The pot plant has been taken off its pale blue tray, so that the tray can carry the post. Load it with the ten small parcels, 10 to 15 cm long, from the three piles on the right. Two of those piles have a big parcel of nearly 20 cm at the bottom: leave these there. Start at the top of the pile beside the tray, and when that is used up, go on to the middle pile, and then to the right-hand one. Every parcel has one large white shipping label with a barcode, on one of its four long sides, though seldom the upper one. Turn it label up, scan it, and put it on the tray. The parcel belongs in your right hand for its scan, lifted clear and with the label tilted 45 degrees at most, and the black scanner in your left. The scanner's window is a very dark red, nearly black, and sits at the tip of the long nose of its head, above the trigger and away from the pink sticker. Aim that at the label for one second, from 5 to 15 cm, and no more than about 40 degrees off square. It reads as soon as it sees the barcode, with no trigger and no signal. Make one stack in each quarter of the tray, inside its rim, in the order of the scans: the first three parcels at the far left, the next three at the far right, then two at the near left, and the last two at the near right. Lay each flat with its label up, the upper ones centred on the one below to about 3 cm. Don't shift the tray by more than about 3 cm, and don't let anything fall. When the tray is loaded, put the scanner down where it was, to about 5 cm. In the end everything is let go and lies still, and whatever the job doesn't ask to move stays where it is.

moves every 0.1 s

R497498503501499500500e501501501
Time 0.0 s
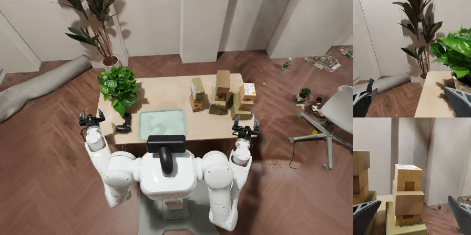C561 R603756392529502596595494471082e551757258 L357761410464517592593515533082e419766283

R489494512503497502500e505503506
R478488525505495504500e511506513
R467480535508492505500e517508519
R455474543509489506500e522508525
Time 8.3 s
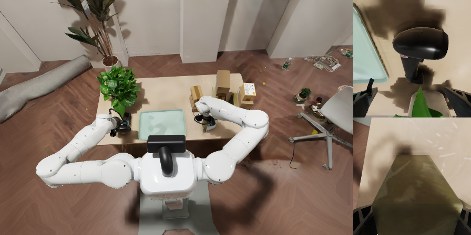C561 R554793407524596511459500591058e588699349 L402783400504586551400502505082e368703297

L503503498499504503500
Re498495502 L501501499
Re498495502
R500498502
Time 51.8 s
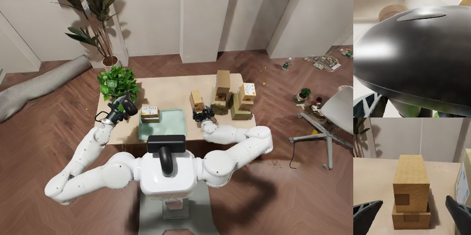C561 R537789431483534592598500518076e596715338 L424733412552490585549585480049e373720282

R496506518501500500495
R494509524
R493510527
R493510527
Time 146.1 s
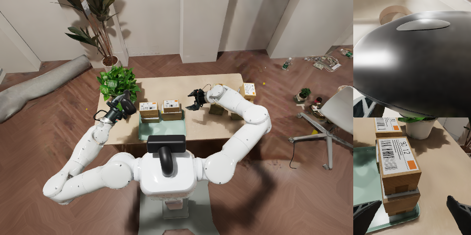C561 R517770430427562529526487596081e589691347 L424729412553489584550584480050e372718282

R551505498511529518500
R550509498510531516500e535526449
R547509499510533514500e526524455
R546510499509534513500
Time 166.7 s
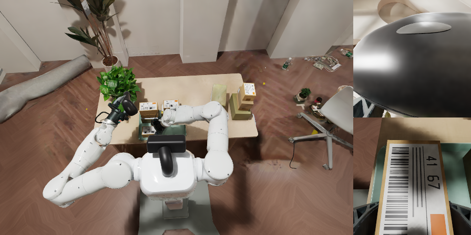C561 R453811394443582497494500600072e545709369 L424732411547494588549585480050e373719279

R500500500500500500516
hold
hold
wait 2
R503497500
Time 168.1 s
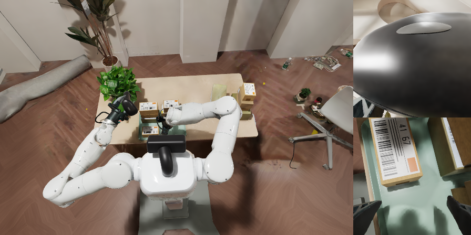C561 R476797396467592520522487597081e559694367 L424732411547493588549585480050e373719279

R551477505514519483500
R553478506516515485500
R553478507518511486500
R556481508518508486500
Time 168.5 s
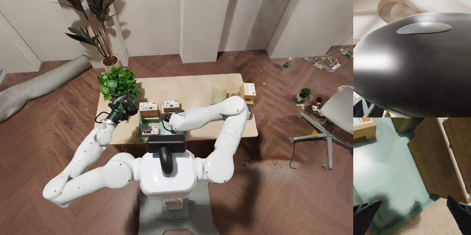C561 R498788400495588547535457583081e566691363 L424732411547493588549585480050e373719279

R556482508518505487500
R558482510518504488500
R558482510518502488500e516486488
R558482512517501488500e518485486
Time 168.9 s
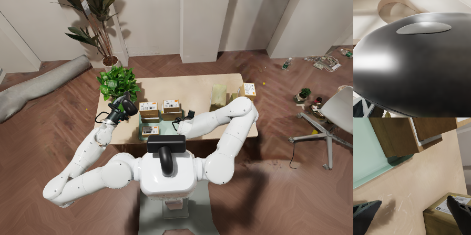C561 R518782404510574567530434569081e572687360 L424732411547493588549585480050e373719279

R559481513516500489500
R560481513514501491500
R562481512512502492500
R562480513511504494500
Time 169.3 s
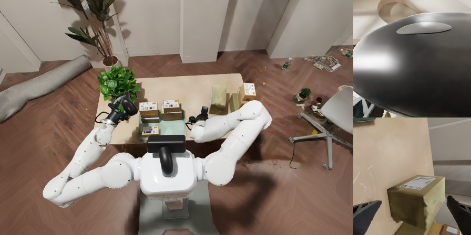C561 R541774410518555581519417552081e583683352 L424732411547493588549585480050e373719279

R562480513509505496500e525484470
R561478514506507501500e524481465
R562475516505510504500
R562472517504513509500
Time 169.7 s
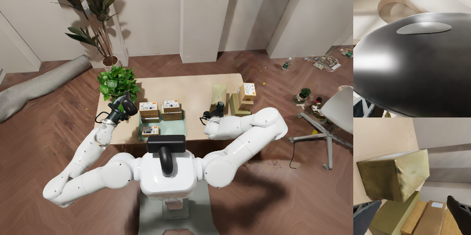C561 R565767416526549584523413544081e593677339 L424732411547493588549585480050e373719279

R560473515502515514500
R558469516502519521500
R557467516501521525500
R552467515500523530500e518512456
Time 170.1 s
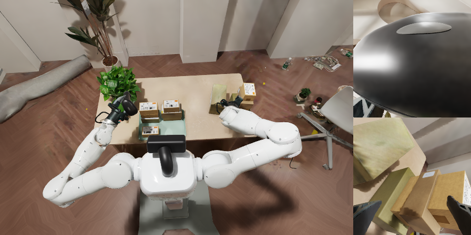C561 R591758421531561573561429535081e602675319 L424732411547493588549585480050e373719279

R548467514500524534500e514516466
R542470513500524536500
R539471511499524536500
R532476509499522534500
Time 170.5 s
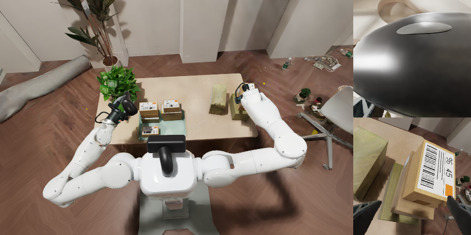C561 R605749424519577562593466513081e605679311 L424732411547493588549585480050e373719279

R529479508499519530500
R520489504498513521500
R514493502499508512500
R505498501499504506500
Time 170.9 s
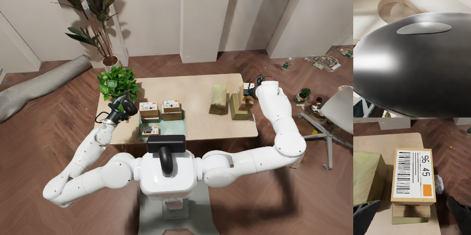C561 R613743426505582557600499493081e605678312 L424732411547493588549585480050e373719279

R502499501e497493502
R500500500e498494501
hold
hold
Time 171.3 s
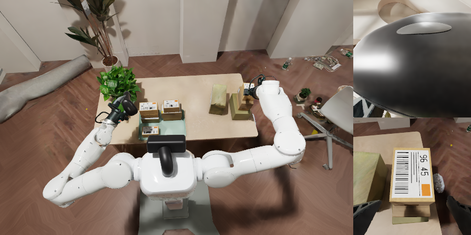C561 R613743426504582557600500492081e604677313 L424732411547493588549585480050e373719279

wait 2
R500503503
R500507505
R500515508
R500520511
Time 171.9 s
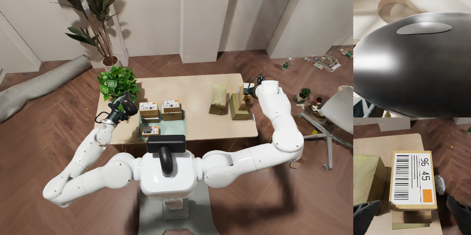C561 R613746429504581558600500492081e603677316 L424732411547493588549585480050e373719279

R500524512
R501524512
R501525512
R501525512
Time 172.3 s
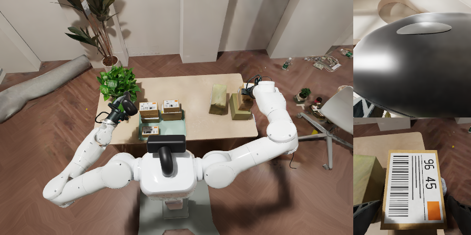C561 R614753434504581558600500492081e601676324 L424732411547493588549585480050e373719279

R501521509
R501515506
R500508502500500500460
R499504500500500500460
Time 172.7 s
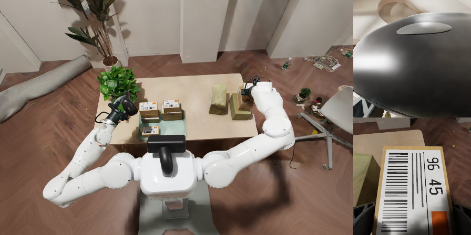C561 R614758437504582558600500493070e599677329 L424732411547493588549585480050e373719279

R499502499500500500460
R500502499500500500460
R500502499500500500460
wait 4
R499497499
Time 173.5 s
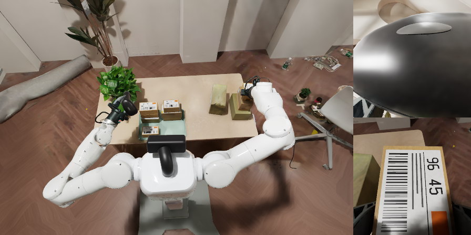C561 R614759437504581558600500493070e599677328 L424732411547493588549585480050e373719279

R498494499
R488487497499497500490
R479481495499494499490
R462478492499489499490
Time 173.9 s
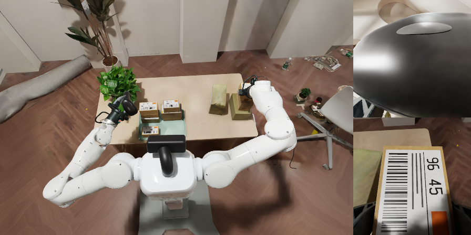C561 R607755434501583556600499499070e599675326 L424732411547493588549585480050e373719279

R450480487498485499490
R443486484497483499490
R441490482496482499490
R440496480495481499490e499494496
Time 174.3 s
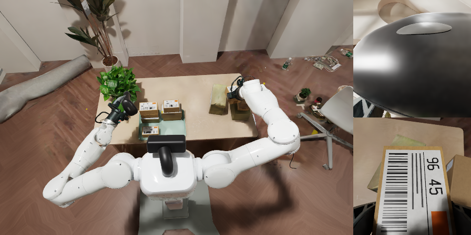C561 R585751426490587549597498523070e599671322 L424732411547493588549585480050e373718280

R441498480495481498490e496492500
R440502480495481499490 L504500501
R441505479495481498490 L508501502
R441509478495480498490 L520501503499501499490
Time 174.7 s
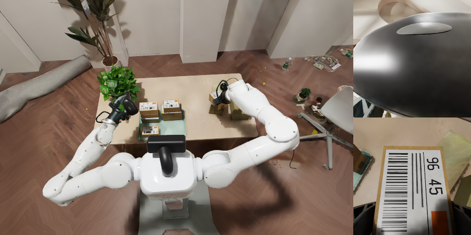C561 R561753417480590538587499548070e597668324 L426732412546493589549585481050e372717282

R440513477495479498490 L528501505
R441514477496479497490 L540501507499501499490
R440515477496479497490 L547503508
R439516478497479498490 L554505507499502499490
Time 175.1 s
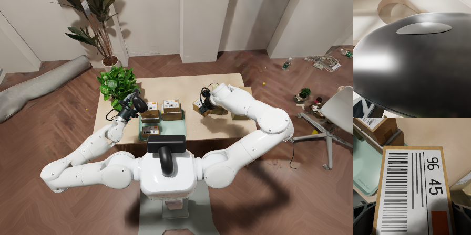C561 R537758408473592527570500572070e590664332 L440731416545493589551584481050e370715295

R439517479498479499490 L555506509498500499490
R438516479499479500490 L562503510498501497490e530578519
R437515480500479501490 L559496509500502495490
R442513483501480502490 L543499508
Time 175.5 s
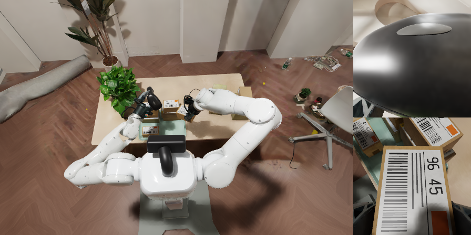C561 R512764401465592518546500589070e581663342 L461732420545493589553583480050e379738303

R447512485501482502490e481509525 L535502506
R462508490501488501490e487510518 L523501504
R474505494500492502490 L515501502499501499490
R489503499501496501490 L507501502
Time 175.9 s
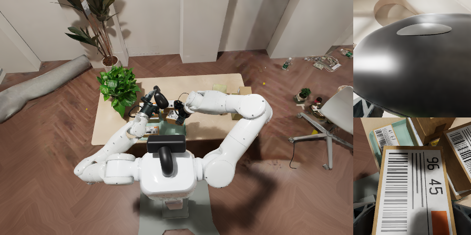C561 R499766397461591513532500595070e576665348 L469732422545493589554582479050e385745308

R496501500 L503501501
hold
hold
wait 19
R493503500500498501490 L492500498
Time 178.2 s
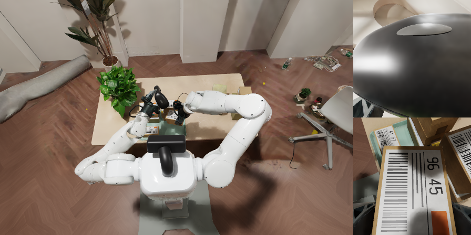C561 R497767397460591513530499595070e575666350 L469733422546493589553582478050e384744307

R486507500500496502490 L483499496
R470515497499492503490 L463497492
R457521496499489504490 L448495488
R446527494499486505490 L435496486
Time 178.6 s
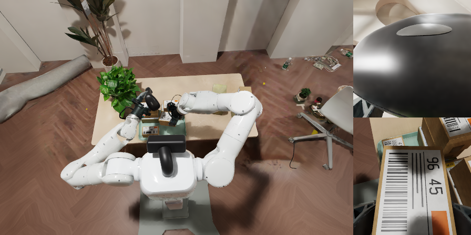C561 R483772397454588509519500598070e567670357 L453732418546493589555581478050e376731299

R441531493500485506490 L430495485
R440533492500485506490e463537528 L434496486e490458459
R442533492500486506490e463540524 L437495486e509505445
R453531493499490505490 L442494489e512516450
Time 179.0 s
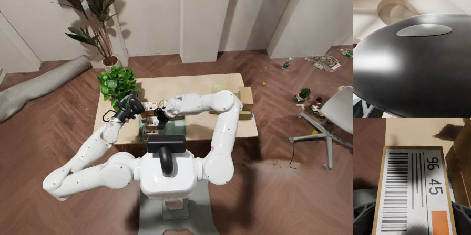C561 R463782396446584501501499600070e554682366 L435731413548494587554581476050e371717286

R465532493499492503490 L453494494501496501490
R482527496500495502490 L481495498
R494523497 L494498500
R500515499
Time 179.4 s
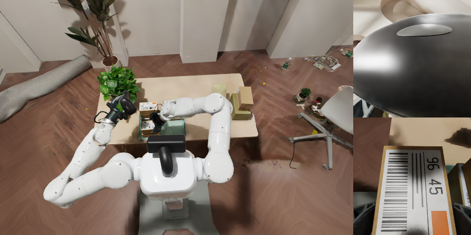C561 R453793394443582497494499600070e545691369 L423730411545493589553582479050e374719278

R500509499
R501504499
R501502500
hold
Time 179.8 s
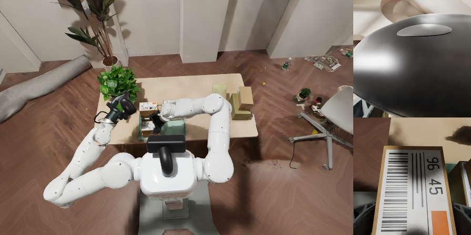C561 R453795394443582497494499600070e545692369 L423730411545493589554582479050e374719278

hold
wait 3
R501501499499500500514
R501500499499500500512
R501500500500500500510
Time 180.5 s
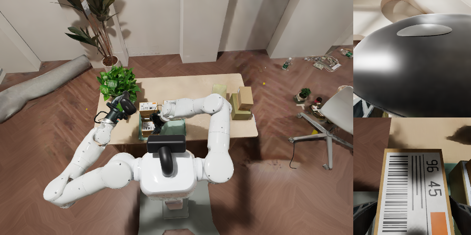C561 R453795394443582496493500600079e545692369 L423730411545493589554582479050e374719278

hold
hold
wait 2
R502497501
R504493501
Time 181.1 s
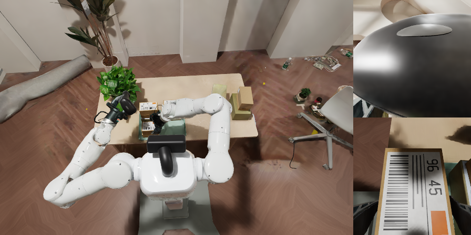C561 R454794394443582496493500600081e546691369 L423730411545493589554582479050e374719278

R510486501
R515480501
R525478503500502501500
R532479504500504502500
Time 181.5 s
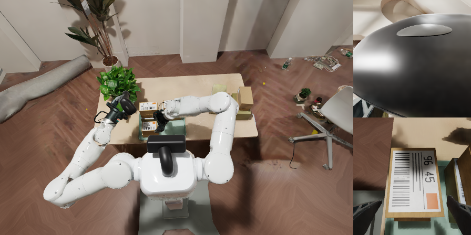C561 R461787394442581497495500600081e554686367 L423730411545493589554582479050e374719278

R543485506500507504500
R549489507499509506500
R555495509498511508500e555507476
R555497509497511509500e555512472
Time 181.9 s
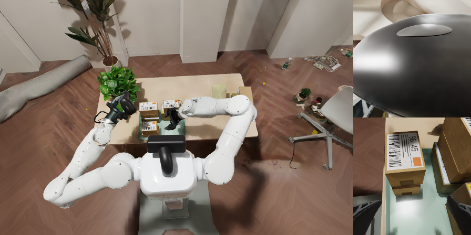C561 R477783397436577502504501600081e570685361 L423730411545493589554582479050e374719278

R557502508496512511500
R557504508496512512500
R559507508496513512500
R559507510497513512500
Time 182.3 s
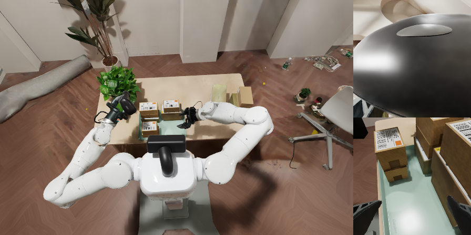C561 R502784401423563511521509597081e589691347 L423730411545493589554582479050e374719278

R559508509498513512500
R559508510499513513500
R560508509499513513500e520523471
R561510508499513513500e516523474
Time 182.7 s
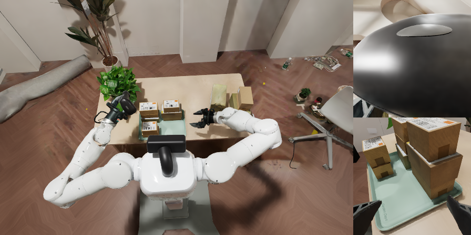C561 R522785405416550522533514594081e598698337 L423730411545493589554582479050e374719278

R561508508501514513500
R561509507502514511500
R561507507503515510500
R561505506504516509500
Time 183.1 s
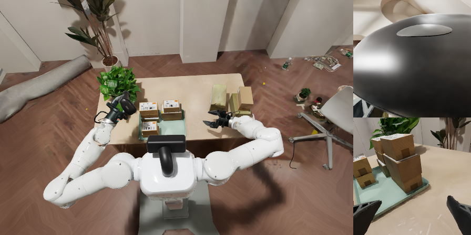C561 R545786409414532540547518586081e602705330 L423730411545493589554582479050e374719278

R561503504504517507500
R561501503505517506500
R561497502506519504500
R562495501505521502500
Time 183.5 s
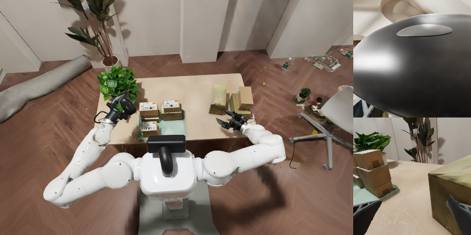C561 R573784412427519566568516571081e604709322 L423730411545493589554582479050e374719278

R562489500505523500500
R560485499505524499500e510494465
R557480498504526497500e510489458
R557479496502528496500
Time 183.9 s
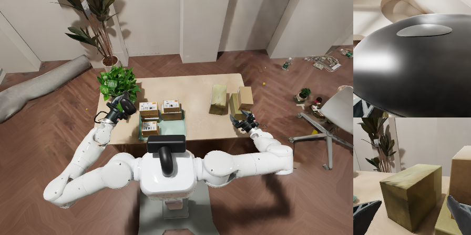C561 R597778413456516589590510543081e608706309 L423730411545493589554582479050e374719278

R549477494501525496500
R542475496501523496500
R529479498501517497500
R517485499501510498500
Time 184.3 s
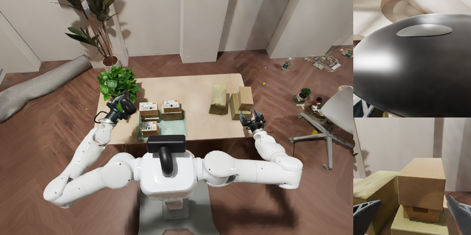C561 R612772411483517597599505517081e609701296 L423730411545493589554582479050e374719278

R508492500501505499500
R502497500
hold
hold
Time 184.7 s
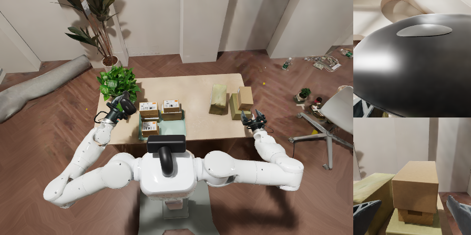C561 R614770411487517598599504512081e609701295 L423730411545493589554582479050e374719278

hold
R500502510
R500504520
R499504524
R499504522
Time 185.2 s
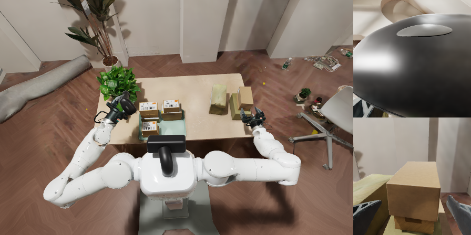C561 R614771417487517598599503512081e609702300 L423730411545493589554582479050e374719278

R500504518
R500503516
R497502511
R493501506
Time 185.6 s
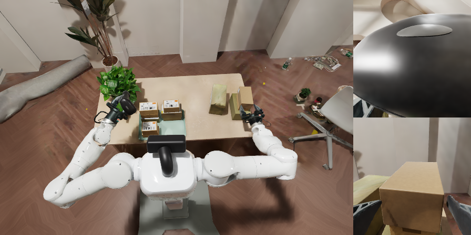C561 R614772423488517598599503512081e609704306 L423730411545493589554582479050e374719278

R492501503
R491500502
R493500504501501500500
R495500506
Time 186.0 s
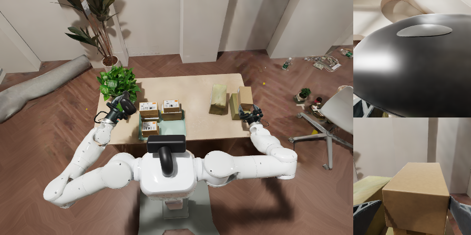C561 R612772424489516598599503511081e609704306 L423730411545493589554582479050e374719278

R495502508500502500500
R497503510499503500500
R497503510499504500500
R499501510500506499500
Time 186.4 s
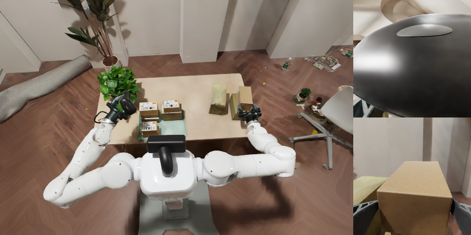C561 R612773427495517598600502504081e608705309 L423730411545493589554582479050e374719278

R498500506500503499500
R497499503
R499499501
R499499501
R499499501
hold
R500499503500501500500
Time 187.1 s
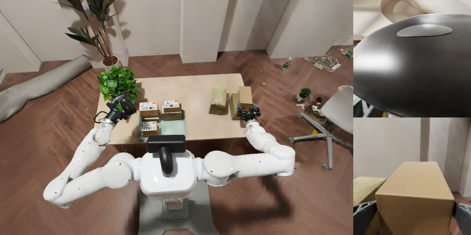C561 R611773428497517599600502503081e608705310 L423730411545493589554582479050e374719278

R500500504500502500500
R500501507500505500500
R500502510500506500500
R498502511500506499500
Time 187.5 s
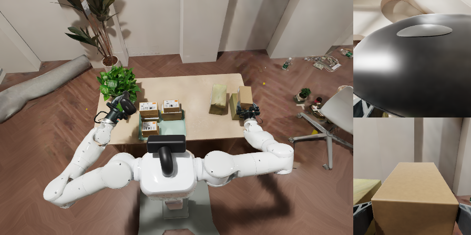C561 R612773430503517599600502497081e608705312 L423730411545493589554582479050e374719278

R499502511500507499500
R498501509500505500500
R497501506500503500500
R499501503500501500460
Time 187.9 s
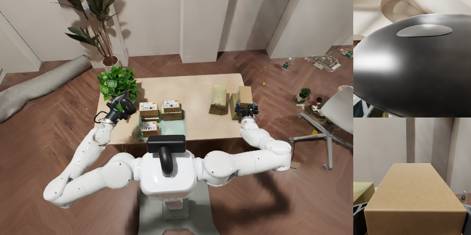C561 R612774434511517598599500489079e607706315 L423730411545493589554582479050e374719278

R498501501500500500460
R499501500500500500460
R500501500500500500460
R500501500500500500460
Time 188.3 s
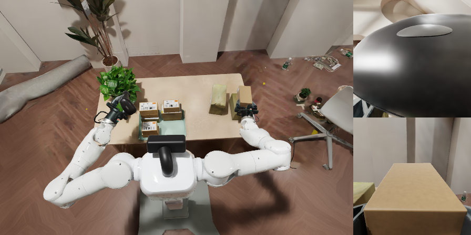C561 R612774434511517598599500489074e607706315 L423730411545493589554582479050e374719278

R500501499500500500460
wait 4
R499497500
R499494500
R490488505501497498490
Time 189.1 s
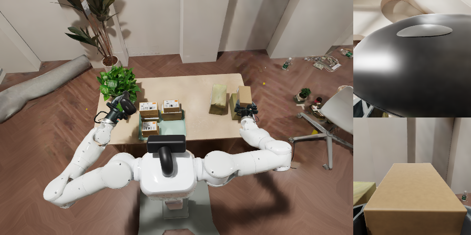C561 R611773434510517598599500490074e607706315 L423730411545493589554582479050e374719278

R481483509502494495490
R465481515504489492490
R455483518505485490490
R444488519503481490490
